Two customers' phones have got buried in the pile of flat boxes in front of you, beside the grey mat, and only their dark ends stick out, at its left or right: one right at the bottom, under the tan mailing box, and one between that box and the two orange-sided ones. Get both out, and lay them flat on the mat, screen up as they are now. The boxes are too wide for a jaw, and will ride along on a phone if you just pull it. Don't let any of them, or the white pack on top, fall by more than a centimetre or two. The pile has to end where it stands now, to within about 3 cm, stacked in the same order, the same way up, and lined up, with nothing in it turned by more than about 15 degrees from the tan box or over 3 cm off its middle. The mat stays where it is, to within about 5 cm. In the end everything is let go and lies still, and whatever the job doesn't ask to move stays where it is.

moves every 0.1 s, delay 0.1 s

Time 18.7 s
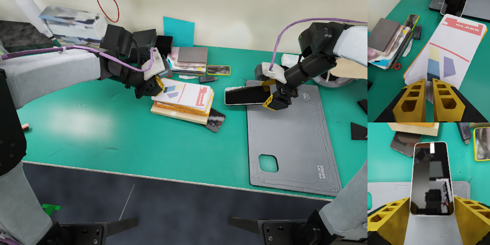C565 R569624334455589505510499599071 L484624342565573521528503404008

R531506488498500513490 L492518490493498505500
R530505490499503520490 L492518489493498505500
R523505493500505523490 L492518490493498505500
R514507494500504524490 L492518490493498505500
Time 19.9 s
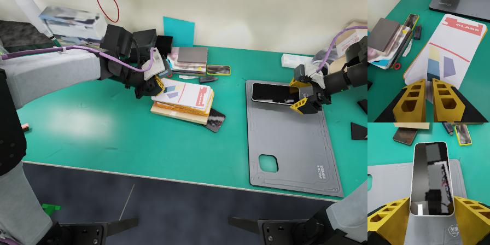C565 R586624331439578512518499598071 L484624342565573521528503404008

R494505499497500505490 L492518490493498505500
R496500500 L492518490493498505500
R497499500 L492518490493498505500
L492518490493498505500
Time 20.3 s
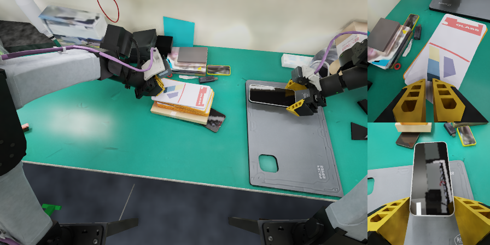C565 R584625331435575511518501598071 L484624342565573521528503404008

L492518490493498505500
L492518489493498505500
R501502500 L492518490493498505500
R501502500 L493518490493498505500
L493518490493498505500
L492518490493498505500
L492518490493498505500
L492518490493498505500
R509504501500504499490 L492518490493498505500
R516507503500508498490 L492518490493498505500
R528513505500515498490 L492518490493498505500
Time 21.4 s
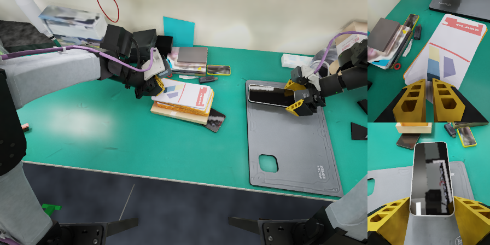C565 R584625331435575511518502598071 L484624342565573521528503404008

R538518507500521497490 L492518490493498505500
R537521506500520497490 L492518490493498505500
R530519506501516497490 L493518490493498505500
R519519506502509497490 L493518489493498505500
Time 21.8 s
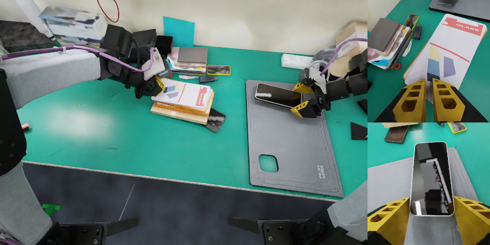C565 R593629332438576521535503594071 L484624342565573521528503404008

R512521504501506498490 L492518490493498505500
R509524502500504498490 L492518490493498505500
R507525501500503498490 L492518490493498505500
R506519500501503498490 L492518490493498505500
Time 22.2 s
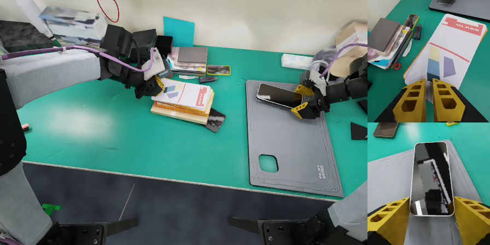C565 R594634333439576522537503593071 L484624342565573521528503404008

R506513500501503498490 L492518490493498505500
R506508501501503498490 L492518490493498505500
R506507501501502498490 L492518490493498505500
R506507500501502498490 L492518490493498505500
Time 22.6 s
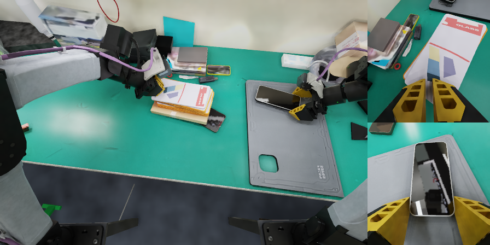C565 R594635333439576523537502593071 L484624342565573521528503404008

R506506500501502498490 L492518489493498505500
R506506500 L493518489493498505500
R505504500 L492518489493498505500
R505502500 L492518490493498505500
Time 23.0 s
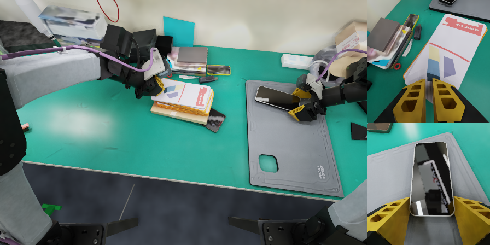C565 R595636333440576524538501592071 L484624342565573521528503404008

R503502499 L492518490493498505500
L492518490493498505500
L492518490493498505500
L492518490493498505500
